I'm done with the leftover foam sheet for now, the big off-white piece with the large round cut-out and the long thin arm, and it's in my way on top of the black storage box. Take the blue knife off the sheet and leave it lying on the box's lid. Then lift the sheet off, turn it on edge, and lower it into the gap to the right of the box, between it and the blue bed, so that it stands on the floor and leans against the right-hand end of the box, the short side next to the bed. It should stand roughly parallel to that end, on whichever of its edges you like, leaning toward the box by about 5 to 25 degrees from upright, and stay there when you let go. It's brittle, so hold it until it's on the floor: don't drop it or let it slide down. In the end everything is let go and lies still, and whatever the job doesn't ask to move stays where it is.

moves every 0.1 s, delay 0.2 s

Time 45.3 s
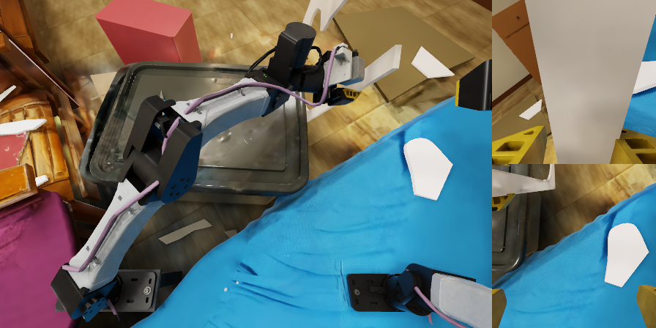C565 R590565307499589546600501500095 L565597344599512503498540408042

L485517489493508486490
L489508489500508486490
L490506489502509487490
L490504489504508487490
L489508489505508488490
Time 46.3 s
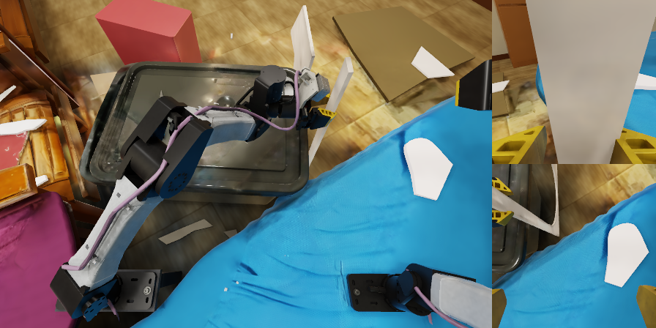C565 R590565307499589546600501500095 L557614341600505503503499400042

L492510491508508493490
L492512491508507493490
L491514492508507494490
L491514492508506494490
L492513493509506495490
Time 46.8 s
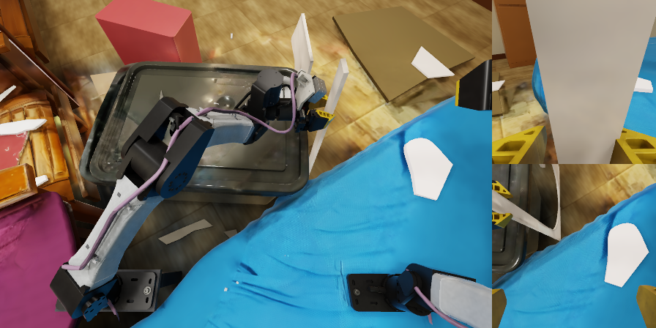C565 R590565307499589546600501500095 L555615340600502502502495400042

L493511494509506495490
L494510495510506495490
L494510495510506495490
L494510495511506495490
L495508496510505495490
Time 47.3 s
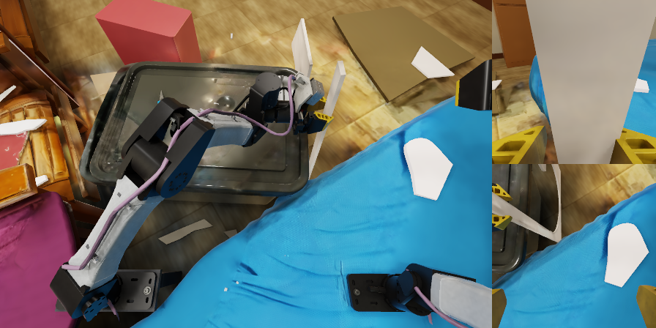C565 R590565307499589546600501500095 L555616339600502501501493400042

L497500496510504496490
L499491497509503495490
L501485498508502495490
L501485499507501495490
L502488498505501497490
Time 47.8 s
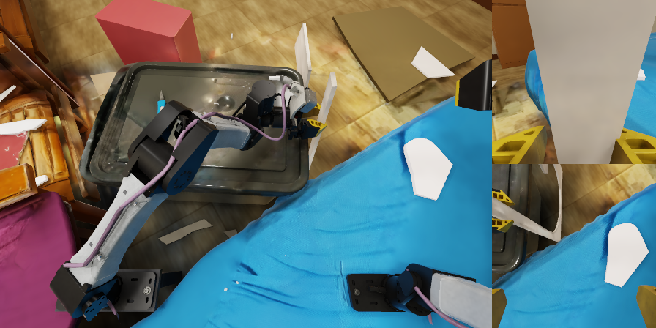C565 R590565307499589546600501500095 L553622338600501497497497400042

L503492498503501498490
L503495499
L502496499
L502496499
L502497499
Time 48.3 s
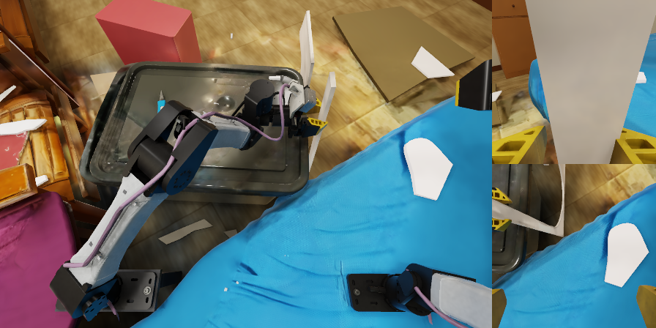C565 R590565307499589546600501500095 L553619338600498496496503400042

L502496500
L502497500
L501498500
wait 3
L499507497
L499514494497500500490
L497520492496501499490
L495527491496501499490
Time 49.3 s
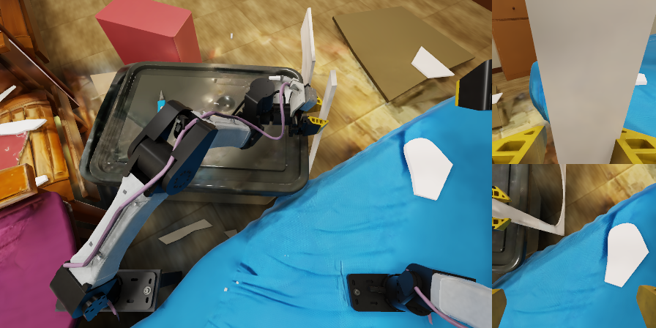C565 R590565307499589546600501500095 L553618339600497496496504400042

L496528491496501500490
L495532490496501501490
L495529490496501501490
L496525491
L496523491
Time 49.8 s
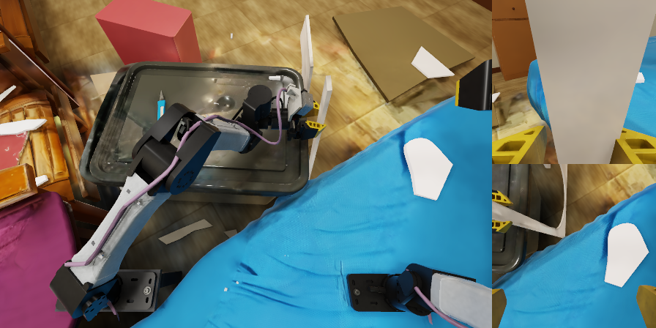C565 R590565307499589546600501500095 L552622337600495496496501400042

L495522492
L495522492
L495524492
L494525492
L494525492
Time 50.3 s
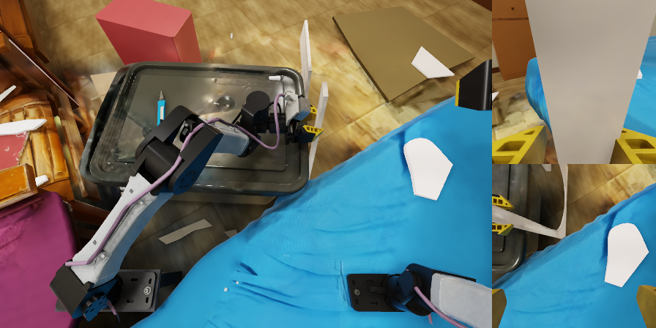C565 R590565307499589546600501500094 L552625336600494496496502400042

L495523493
L496519495
L496517495
L496515495
L496515495
